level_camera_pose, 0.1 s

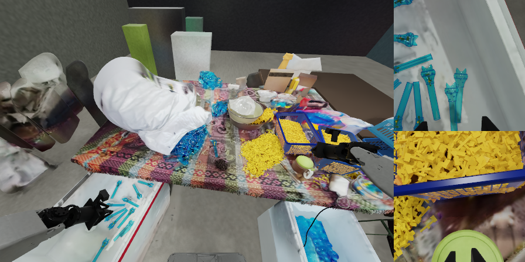R 588 549 390, 12 78 61, 97 4 -24, 10. L -422 714 165, 31 88 35, 75 0 -66, 35. Base. Camera 715, 0 72 69, 100 0 0
R647637347512578561597504476010 L394679291531588535575500434035 B500500500

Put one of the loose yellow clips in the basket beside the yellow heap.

R648636351512579561597502478000
